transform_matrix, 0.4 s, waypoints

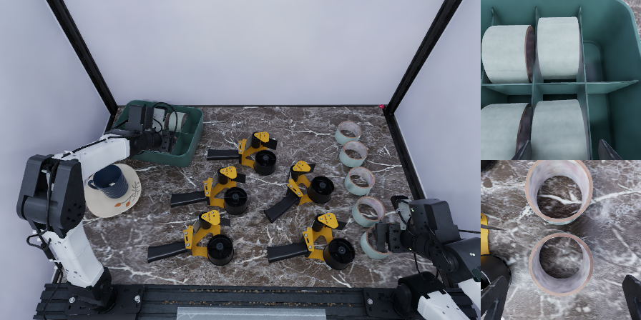R 162 -374 116, 52 2 -85, 4 -100 0, 94. L 487 296 102, 64 -13 -76, -19 -98 1, 55. Camera -121 12 860, 57 3 -82, 2 -100 -2
right matrix: 0.851 0.042 0.523 0.162 0.038 -0.999 0.018 -0.374 0.523 0.004 -0.852 0.116; gripper: 0.094
left matrix: 0.746 -0.191 0.638 0.487 -0.140 -0.982 -0.130 0.296 0.651 0.008 -0.759 0.102; gripper: 0.055

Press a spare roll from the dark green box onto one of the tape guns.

right matrix: 0.851 0.035 0.523 0.162 0.029 -0.999 0.020 -0.374 0.524 -0.002 -0.852 0.115; gripper: 0.095
left matrix: 0.746 -0.161 0.646 0.491 -0.120 -0.987 -0.107 0.298 0.655 0.002 -0.756 0.090; gripper: 0.056
